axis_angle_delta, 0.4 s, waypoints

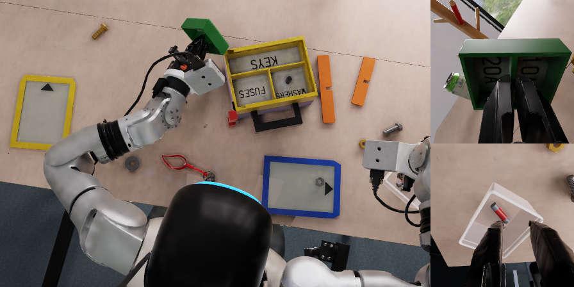R 265 -294 85, 6 -8 -99, 99 13 5, 24. L 378 134 117, 98 -13 -17, -21 -62 -75, 4. Camera 56 7 920, 17 6 -98, 30 -95 0

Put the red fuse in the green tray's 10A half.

right position: -1.4 -2.6 0.3; rotation: -0.31 0.10 0.94 20.7; gripper: 2.3
left position: -0.4 -3.5 1.2; rotation: 0.66 0.41 -0.63 23.3; gripper: 0.0
